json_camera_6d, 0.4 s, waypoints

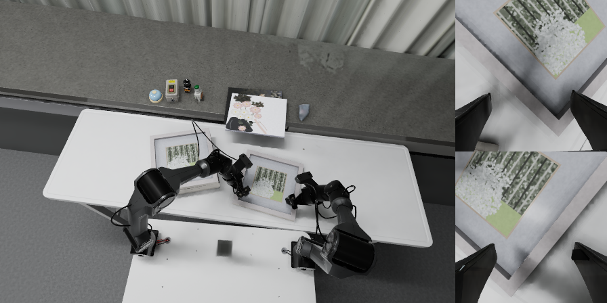R 279 184 979, -30 20 93, 91 -23 34, 85. L 50 134 1005, 35 41 84, 50 68 -54, 97. Camera 1001, 2 -46 -89
{"right": {"position": [0.279, 0.184, 0.979], "rotation": [-0.278, -0.954, 0.111, 0.911, -0.226, 0.345], "gripper": 0.085}, "left": {"position": [0.050, 0.134, 1.005], "rotation": [0.794, -0.606, -0.037, 0.495, 0.682, -0.539], "gripper": 0.097}}

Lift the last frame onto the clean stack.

{"right": {"position": [0.279, 0.184, 0.979], "rotation": [-0.281, -0.953, 0.112, 0.910, -0.227, 0.347], "gripper": 0.085}, "left": {"position": [0.051, 0.133, 1.006], "rotation": [0.790, -0.611, -0.039, 0.500, 0.680, -0.536], "gripper": 0.098}}
